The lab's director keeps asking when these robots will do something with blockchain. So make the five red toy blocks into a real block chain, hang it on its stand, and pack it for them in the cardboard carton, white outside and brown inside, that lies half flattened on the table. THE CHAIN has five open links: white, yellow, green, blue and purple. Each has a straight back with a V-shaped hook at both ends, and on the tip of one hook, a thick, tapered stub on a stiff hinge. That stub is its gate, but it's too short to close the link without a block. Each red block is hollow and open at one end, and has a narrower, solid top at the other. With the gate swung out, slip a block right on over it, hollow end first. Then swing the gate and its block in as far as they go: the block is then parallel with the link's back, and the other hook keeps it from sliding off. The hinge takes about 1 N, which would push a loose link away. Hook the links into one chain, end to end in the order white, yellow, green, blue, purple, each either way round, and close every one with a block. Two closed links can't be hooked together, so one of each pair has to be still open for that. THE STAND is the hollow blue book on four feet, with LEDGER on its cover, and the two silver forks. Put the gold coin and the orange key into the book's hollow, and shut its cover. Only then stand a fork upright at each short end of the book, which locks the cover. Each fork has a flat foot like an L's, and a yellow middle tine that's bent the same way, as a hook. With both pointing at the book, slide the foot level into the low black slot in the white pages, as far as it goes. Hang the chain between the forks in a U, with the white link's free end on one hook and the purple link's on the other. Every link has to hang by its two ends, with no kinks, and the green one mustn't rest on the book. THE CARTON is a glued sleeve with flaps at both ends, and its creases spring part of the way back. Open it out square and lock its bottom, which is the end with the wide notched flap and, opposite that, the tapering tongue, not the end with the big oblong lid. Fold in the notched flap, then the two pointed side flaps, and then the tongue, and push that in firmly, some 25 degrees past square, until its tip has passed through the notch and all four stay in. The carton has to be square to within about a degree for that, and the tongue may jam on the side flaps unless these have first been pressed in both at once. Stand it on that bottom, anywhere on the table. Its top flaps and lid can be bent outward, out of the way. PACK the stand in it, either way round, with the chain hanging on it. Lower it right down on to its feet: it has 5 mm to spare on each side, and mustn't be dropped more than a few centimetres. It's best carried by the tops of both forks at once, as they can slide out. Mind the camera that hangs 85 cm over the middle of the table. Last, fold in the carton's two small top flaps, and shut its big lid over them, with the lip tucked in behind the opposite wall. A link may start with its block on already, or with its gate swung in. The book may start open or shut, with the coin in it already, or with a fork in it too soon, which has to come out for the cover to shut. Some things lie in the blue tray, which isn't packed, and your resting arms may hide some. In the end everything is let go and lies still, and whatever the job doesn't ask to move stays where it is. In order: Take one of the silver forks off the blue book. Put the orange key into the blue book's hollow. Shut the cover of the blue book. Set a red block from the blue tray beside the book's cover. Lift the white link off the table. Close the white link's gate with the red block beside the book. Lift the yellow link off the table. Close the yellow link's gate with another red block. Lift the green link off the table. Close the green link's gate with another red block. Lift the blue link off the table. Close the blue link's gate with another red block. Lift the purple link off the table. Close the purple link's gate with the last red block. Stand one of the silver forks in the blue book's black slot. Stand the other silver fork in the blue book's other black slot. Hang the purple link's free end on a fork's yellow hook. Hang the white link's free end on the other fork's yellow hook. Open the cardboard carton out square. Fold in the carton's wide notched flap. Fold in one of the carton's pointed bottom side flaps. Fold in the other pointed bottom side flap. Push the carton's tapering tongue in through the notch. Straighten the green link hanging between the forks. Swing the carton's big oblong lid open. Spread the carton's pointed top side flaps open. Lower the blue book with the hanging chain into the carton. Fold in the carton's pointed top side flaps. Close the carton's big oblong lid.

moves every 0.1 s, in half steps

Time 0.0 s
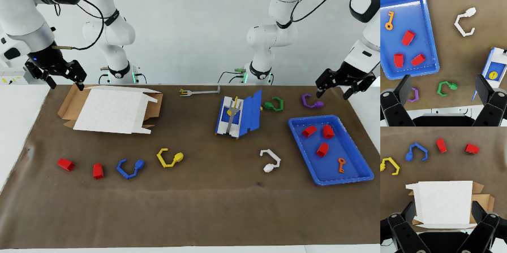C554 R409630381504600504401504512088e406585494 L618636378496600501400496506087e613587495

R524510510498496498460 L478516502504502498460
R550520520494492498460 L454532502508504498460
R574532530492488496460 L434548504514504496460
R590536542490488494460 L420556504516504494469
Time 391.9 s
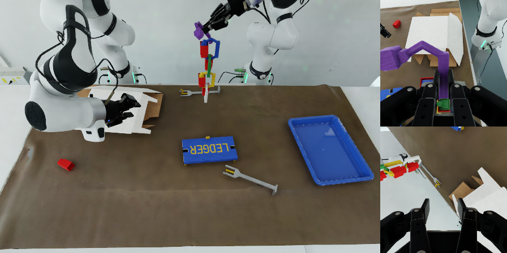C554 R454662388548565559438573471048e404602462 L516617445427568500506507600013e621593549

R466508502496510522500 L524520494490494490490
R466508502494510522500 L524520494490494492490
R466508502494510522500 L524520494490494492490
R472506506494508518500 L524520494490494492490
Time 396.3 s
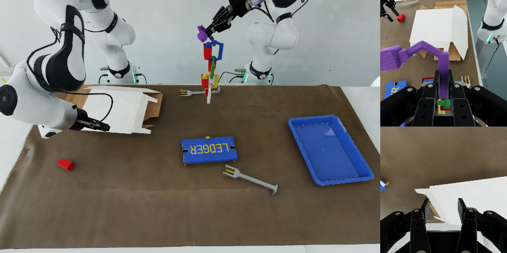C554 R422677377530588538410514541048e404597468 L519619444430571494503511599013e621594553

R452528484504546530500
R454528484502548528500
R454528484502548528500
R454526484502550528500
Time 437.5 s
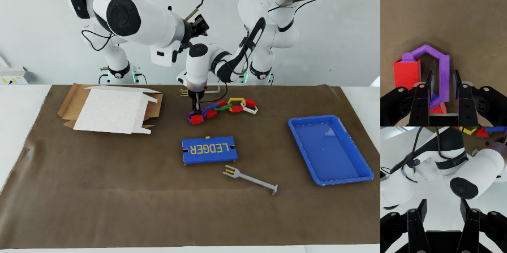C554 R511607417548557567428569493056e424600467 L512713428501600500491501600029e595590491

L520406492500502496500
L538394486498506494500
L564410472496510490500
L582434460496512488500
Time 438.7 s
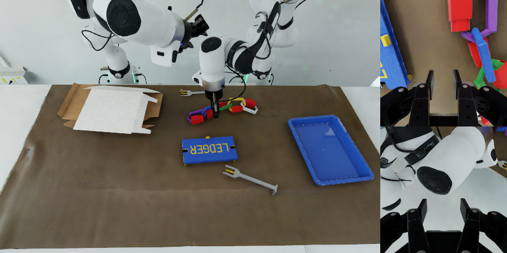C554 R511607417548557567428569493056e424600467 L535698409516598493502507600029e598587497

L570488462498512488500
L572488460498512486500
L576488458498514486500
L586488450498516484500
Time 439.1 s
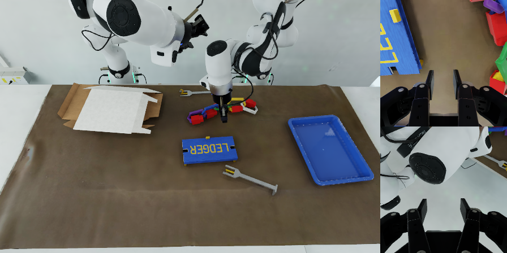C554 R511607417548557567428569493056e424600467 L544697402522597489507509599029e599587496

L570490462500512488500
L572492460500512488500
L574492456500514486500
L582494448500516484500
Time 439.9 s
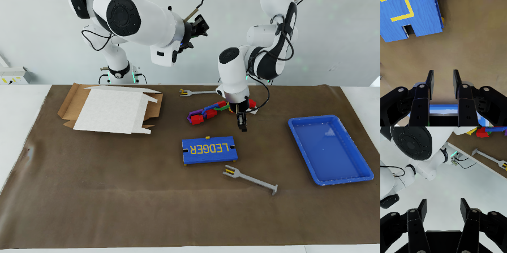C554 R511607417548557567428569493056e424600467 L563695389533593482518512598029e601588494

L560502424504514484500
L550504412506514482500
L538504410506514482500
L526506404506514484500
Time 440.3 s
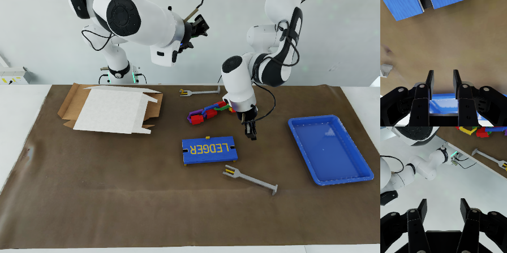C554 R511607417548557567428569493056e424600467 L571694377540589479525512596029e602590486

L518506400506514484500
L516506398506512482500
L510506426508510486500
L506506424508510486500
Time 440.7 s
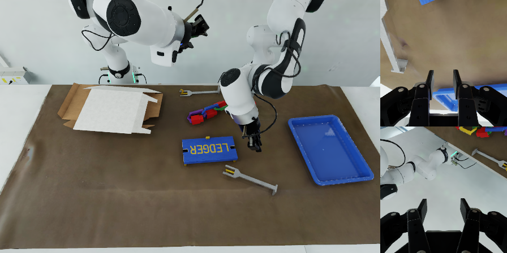C554 R511607417548557567428569493056e424600467 L573695364546586477530510595029e602595475

L506502420506510486500
L508498406506512482500
L506500428506510486500
L506502426506510486500
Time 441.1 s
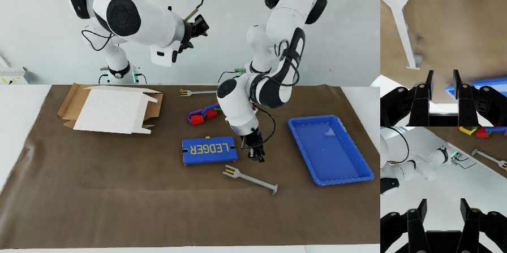C554 R511607417548557567428569493056e424600467 L574694353551582475534508594029e600601466

L506502428506510486500
L508498428506510486500
L508500434506508488500
L506500452506506492500
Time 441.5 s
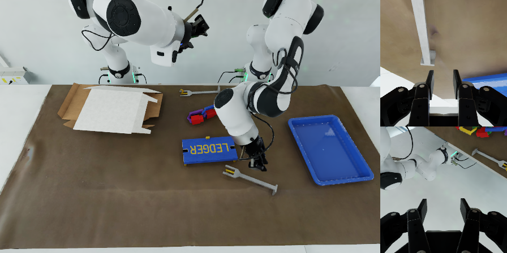C554 R511607417548557567428569493056e424600467 L574694343554580473538506592029e599607460

L508502460506506492500
L508500466506506492500
L510496468506506492500
L508496470506506492500
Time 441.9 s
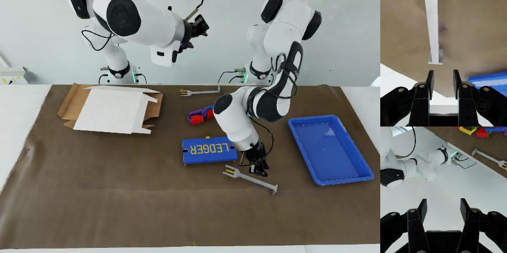C554 R511607417548557567428569493056e424600467 L574694339555579472539505592029e597610457

L508498472506504492500
L508498474506504492500
L508500474506504492500
L508500476506504492500
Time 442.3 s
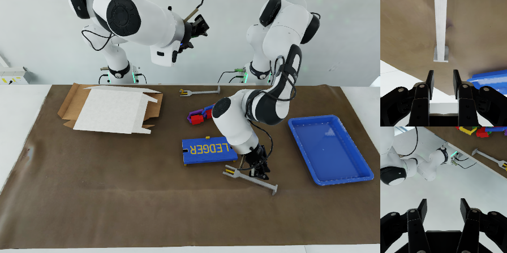C554 R511607417548557567428569493056e424600467 L574694335557577471540504592029e596613455

L508500482506504494500
L508500488506504496500
L510498494506504496500
L510498496506504496500
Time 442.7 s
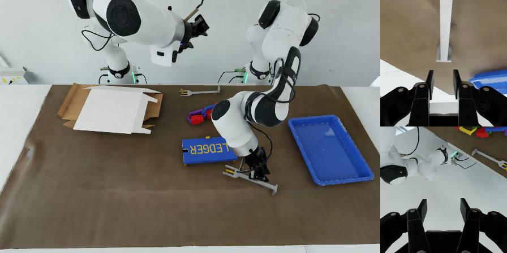C554 R511607417548557567428569493056e424600467 L574694334557577471541504591029e595614454

L510498496506504496500
L510498496506504496500
L510498496506504496500
L510498496506502496500
L510498496506502496500
L508498498
L506500498
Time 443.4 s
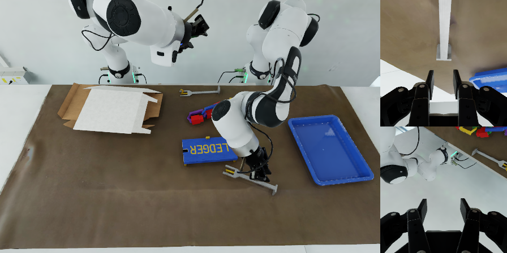C554 R511607417548557567428569493056e424600467 L575694334557577472541503591029e595614454

L506500500
L506500500
L506500500
L506514498
L506528498
L506548498
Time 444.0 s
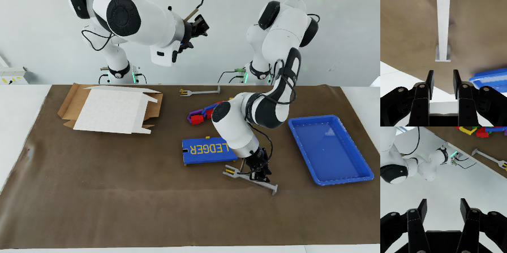C554 R511607417548557567428569493056e424600467 L575696334558577473541502591029e595615453

L506560496
L506566494
L506562492
L504546492
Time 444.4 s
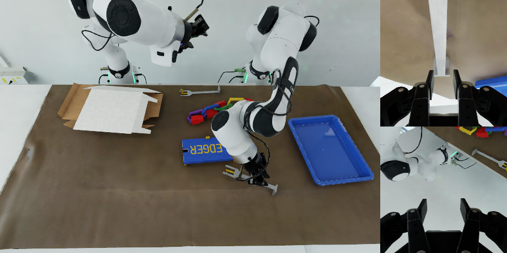C554 R511607417548557567428569493056e424600467 L577705334559577474542498591029e595618451

L506536494
L506528494494500502500
L506522494494500502500
L506520496494498502500
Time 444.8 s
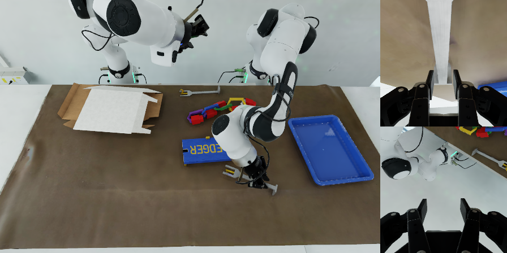C554 R511607417548557567428569493056e424600467 L577708333559577474542498591029e595620449

L508522496494498504500
L508522496494498504500
L510524496
L510524498
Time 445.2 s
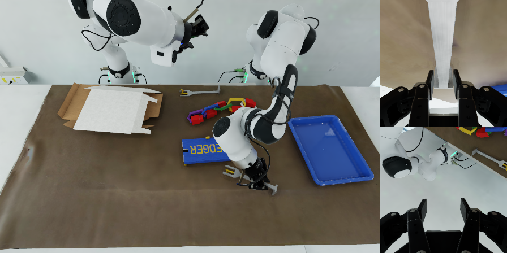C554 R511607417548557567428569493056e424600467 L578711332559577474542499591029e595621449

L508520500
L506514500
L504510502
L502508502
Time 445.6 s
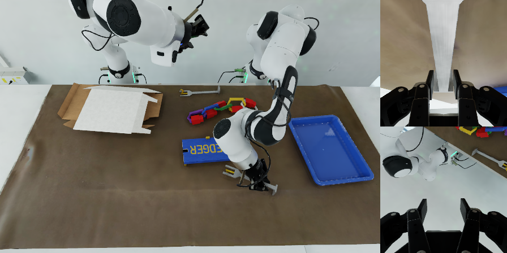C554 R511607417548557567428569493056e424600467 L579712332559577474542499591029e595621448

L502506502
L502506502
L502506502
L502506502
L504506504
L506504504
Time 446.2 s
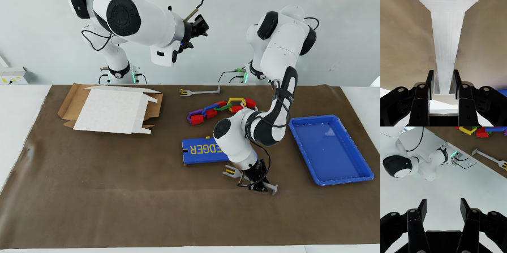C554 R511607417548557567428569493056e424600467 L579713331558577473542501591029e595621448

L506500504
L506496504
L504494504
L504494504
L506492506
L508490508
L508490508500500500470
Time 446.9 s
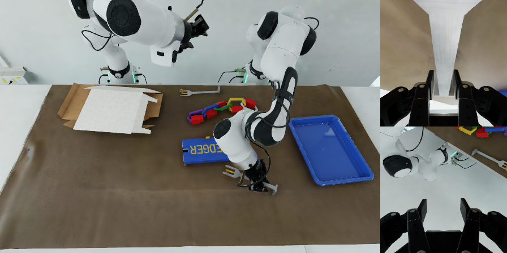C554 R511607417548557567428569493056e424600467 L579714331558577473541501591029e595621448

L508490508500500500470
L508490508500500500471
L508490508500500500485
L508490508500500500485
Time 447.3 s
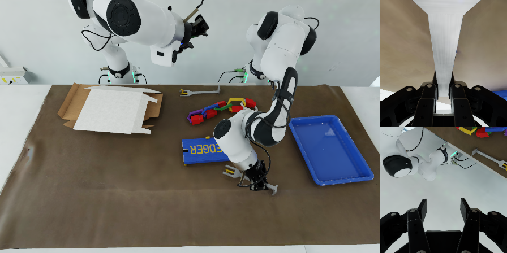C554 R511607417548557567428569493056e424600467 L579714332558577473541501591014e595621448

L508490508500500500485
L504490506
L500492504
L498494502
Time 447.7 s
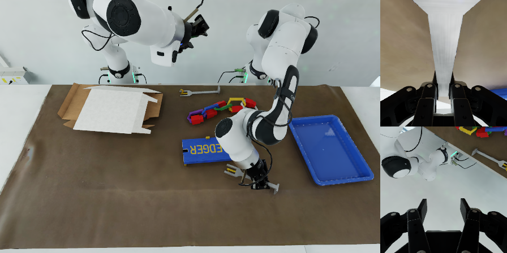C554 R511607417548557567428569493056e424600467 L580713332558576473541501591014e596620449

L496496502
L496498500
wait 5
R496518490492496494500 L498484500
R490538482486494488500 L498468500
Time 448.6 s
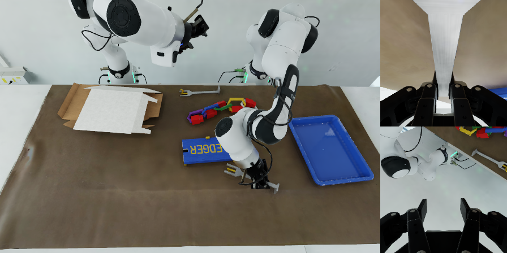C554 R511609416547557567429570491056e424600467 L580712332558576472541502591014e596619450

R484562470476492482500 L496442502
R476576464472492478500 L496422506502500504490
R474556476478496482500 L498434508
R468554478476496482500 L498442520508500510490
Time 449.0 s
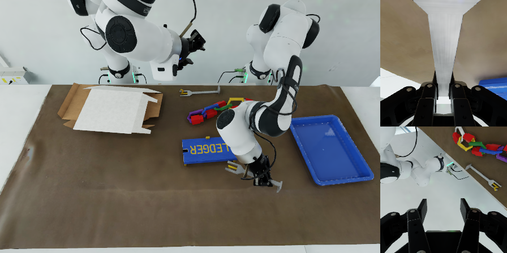C554 R510619410550560562437575478056e423598469 L579702331557576469541506591014e597616452

R466558476474494480500 L498450528508498516490
R470552480476496482500 L500464530510500516490
R468560476474494482500 L498476536508500524490
R466568472470494480500 L492486542506500532490
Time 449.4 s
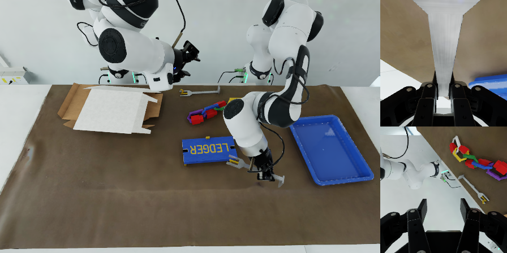C554 R507628406554563557447577465056e420595473 L579695334551581471538509592014e600611456

R470558476474494484500 L492496538506500530490
R468562474472494484500 L494498544506500534490
R466564472470492482500 L490500548506500540490
R470554474472494484500 L490502542504500536490
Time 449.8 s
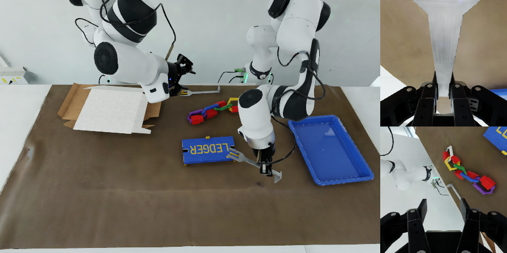C554 R504639401557565551456576452056e419594476 L578695339536589472534516593014e605605461

R468558474472494484500 L494498544504500536490
R466562470468492484500 L490498546504500538490
R470552474472494486500 L488496542504502534490
R468558472470494486500 L488494542504500536490
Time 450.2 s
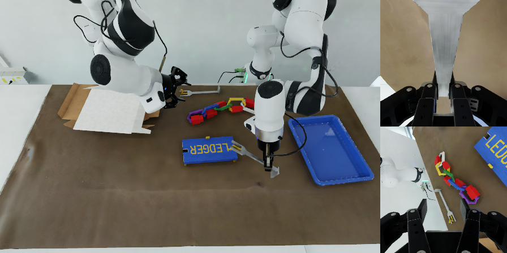C554 R501649396560567544466571439056e418593477 L577696344520594473528521594014e609600467

R466562468468492484500 L488494544506500540490
R468552472472494488500 L486494538506500534490
R466556470472492488500 L490492538504500536490
R468558468468492486500 L486490538504498538490
